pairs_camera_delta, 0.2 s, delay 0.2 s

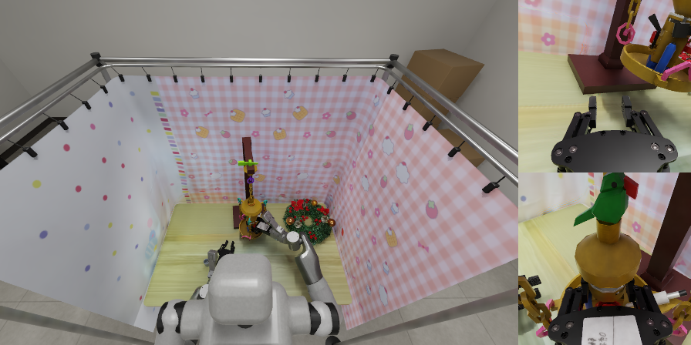R -37 271 1118, -80 -23 56, 57 -59 57, 42. L -163 391 1125, 27 -68 68, 94 2 -35, 30. Camera 1173, 1 -69 -72

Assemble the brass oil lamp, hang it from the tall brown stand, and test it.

R: position x=+3 y=-1 z=+4 rotation rx=-0.4 ry=-4.7 rz=-5.1 grip=-11 | L: position x=+0 y=+0 z=+0 grip=+1
